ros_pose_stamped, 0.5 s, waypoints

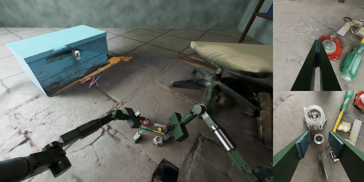R 578 -194 44, -3 45 -89, 100 7 0, 42. L 730 -44 26, 38 -71 -60, -88 -47 0, 0. Base. Camera 136 1 818, 75 0 -66, 0 -100 0
right_pose: {position: {x: 0.5777, y: -0.1935, z: 0.0438}, orientation: {x: -0.665, y: -0.710, z: -0.157, w: 0.170}}
right_gripper: {position: 0.0419}
left_pose: {position: {x: 0.7299, y: -0.0435, z: 0.0262}, orientation: {x: 0.765, y: -0.461, z: 0.386, w: 0.231}}
left_gripper: {position: 0.0000}
base: {forward: 0.0000, left: 0.0000, turn_left: 0.000}

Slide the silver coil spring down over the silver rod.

right_pose: {position: {x: 0.5777, y: -0.1934, z: 0.0418}, orientation: {x: -0.664, y: -0.710, z: -0.158, w: 0.170}}
right_gripper: {position: 0.0408}
left_pose: {position: {x: 0.7310, y: -0.0463, z: 0.0209}, orientation: {x: 0.766, y: -0.462, z: 0.383, w: 0.231}}
base: {forward: 0.0000, left: 0.0002, turn_left: 0.003}
